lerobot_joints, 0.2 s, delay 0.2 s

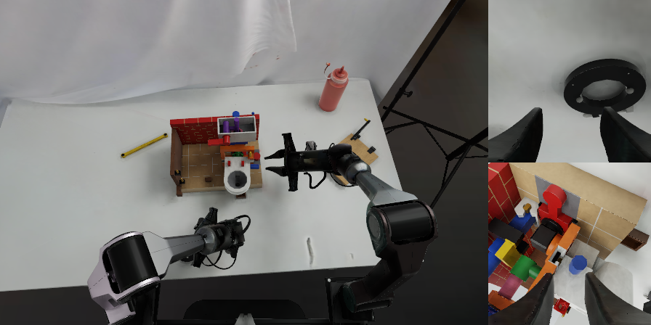R joints 10 106 -58 73 48 25, 367 -92 133, 26 75 -61, -86 -10 -50, 24. L joints -63 110 -55 21 68 30, 169 134 51, 14 51 -85, -96 28 2, 44. Camera -7 -10 940, 42 0 -91, -3 -100 -1
{"right_j1.pos": 9.8, "right_j2.pos": 105.6, "right_j3.pos": -58.3, "right_j4.pos": 73.1, "right_j5.pos": 48.2, "right_j6.pos": 24.9, "right_grip.pos": 24, "left_j1.pos": -63.2, "left_j2.pos": 109.6, "left_j3.pos": -55.1, "left_j4.pos": 21.0, "left_j5.pos": 67.5, "left_j6.pos": 30.3, "left_grip.pos": 45}

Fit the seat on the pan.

{"right_j1.pos": 9.8, "right_j2.pos": 105.6, "right_j3.pos": -58.3, "right_j4.pos": 73.1, "right_j5.pos": 48.2, "right_j6.pos": 24.9, "right_grip.pos": 25, "left_j1.pos": -62.4, "left_j2.pos": 110.9, "left_j3.pos": -55.1, "left_j4.pos": 20.7, "left_j5.pos": 67.5, "left_j6.pos": 30.0, "left_grip.pos": 44}
